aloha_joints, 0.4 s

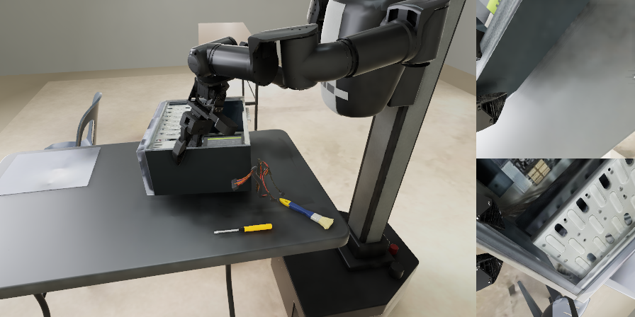R joints -6 -22 9 -122 58 71 66, 487 -352 154, 60 -8 -79, 43 -80 41, 26. L joints -88 15 -92 -71 -91 -71 -24, 571 61 162, 39 3 -92, 74 58 33, 29. Camera 549 900 709, -15 -82 -55, -98 18 0
[-1.529, 0.265, -1.613, -1.237, -1.590, -1.244, -0.419, 0.31, -0.106, -0.383, 0.158, -2.124, 1.009, 1.246, 1.148, 0.28]

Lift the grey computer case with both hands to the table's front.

[-1.518, 0.319, -1.574, -1.336, -1.444, -1.239, -0.607, 0.00, -0.047, -0.386, 0.123, -2.203, 1.033, 1.218, 1.158, 0.00]
